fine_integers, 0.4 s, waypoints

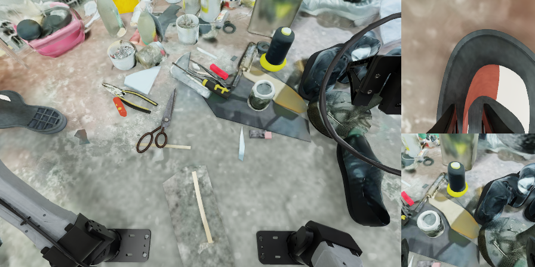R 273 -277 311, 85 -2 -52, -1 -100 2, 98. L 366 654 44, 18 23 -96, 75 -66 -2, 23. Camera 56 4 551, 40 1 -92, 1 -100 -1
27272,-27698,31141,27230,-33,15227,9820,36552,65419,4353,-27214,-12182,-3839,2312

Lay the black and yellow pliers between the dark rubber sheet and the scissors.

27277,-27699,31158,27226,-32,15235,9820,36185,65656,3853,-27184,-12348,-3806,2428
